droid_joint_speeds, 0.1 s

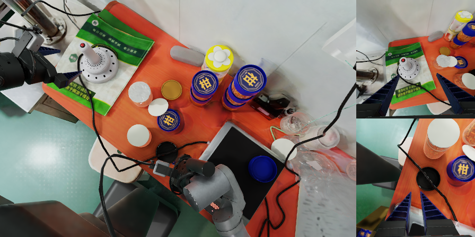R joints -32 -40 38 -118 -61 87 -136, 253 -60 78, -12 42 -90, 97 26 0, 26. L joints 5 41 40 -129 63 85 97, 371 395 257, 70 -15 -69, -21 -98 0, 103. Camera 293 -59 885, 16 10 -98, 52 -85 0

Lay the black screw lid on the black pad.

[-0.01, 0.12, 0.10, 0.10, 0.13, -0.06, 0.00, 0.81, 0.00, 0.00, 0.00, 0.00, 0.00, 0.00, 0.00, 0.00]
